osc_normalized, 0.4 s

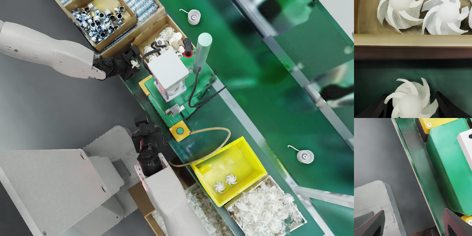R 336 35 132, 20 53 -82, 93 -36 0, 61. L 440 317 14, 53 3 -85, 7 -100 1, 51. Camera 397 -85 1117, 6 9 -99, 82 -58 -1

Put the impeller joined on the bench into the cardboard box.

[0.000, 0.000, 0.000, 0.000, 0.000, 0.000, -0.37, 0.007, -0.029, 0.151, 0.004, 0.014, -0.023, 0.78]
